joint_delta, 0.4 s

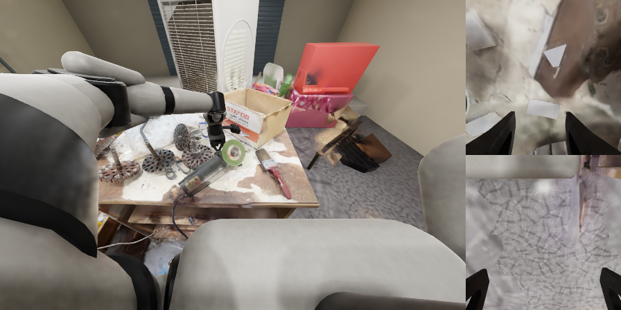R joints -34 73 -108 -115 -4 37 -3, 121 -261 -209, -1 0 -100, 100 0 -1, 89. L joints -79 29 -82 -81 25 54 -54, 530 133 32, 0 1 -100, -96 -27 0, 40. Torso joints 552. Base. Camera 64 59 459, 70 0 -72, 0 -100 0

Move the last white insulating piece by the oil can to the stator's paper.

L505500499499502500509501 B500500500
